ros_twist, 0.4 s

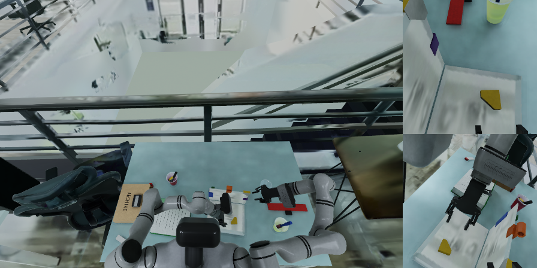R 295 -295 261, 10 70 -70, 88 27 39, 30. L 224 -137 108, 2 -40 -91, -100 -5 0, 53. Camera -72 -48 1233, 62 4 -78, 2 -100 -3

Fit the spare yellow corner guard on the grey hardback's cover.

right_twist: {linear: {x: 0.000, y: 0.000, z: 0.000}, angular: {x: 0.00, y: 0.00, z: 0.00}}
right_gripper: {position: 0.029}
left_twist: {linear: {x: -0.005, y: -0.007, z: -0.031}, angular: {x: 0.02, y: 0.02, z: 0.02}}
left_gripper: {position: 0.054}
